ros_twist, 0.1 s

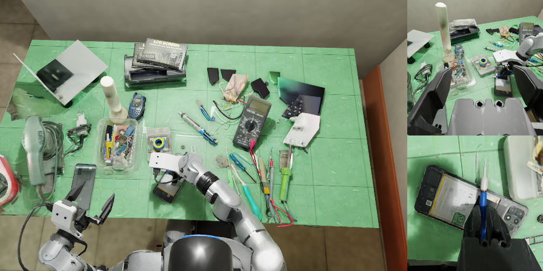R 284 112 25, 3 40 -92, 99 -12 -2, 9. L 177 282 276, 89 -35 -29, -35 -93 8, 84. Camera 66 11 1091, 31 0 -95, 2 -100 1

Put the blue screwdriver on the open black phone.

right_twist: {linear: {x: 0.000, y: 0.018, z: 0.015}, angular: {x: 0.06, y: -0.01, z: 0.05}}
right_gripper: {position: 0.003}
left_twist: {linear: {x: 0.000, y: 0.000, z: 0.000}, angular: {x: 0.00, y: 0.00, z: 0.00}}
left_gripper: {position: 0.084}
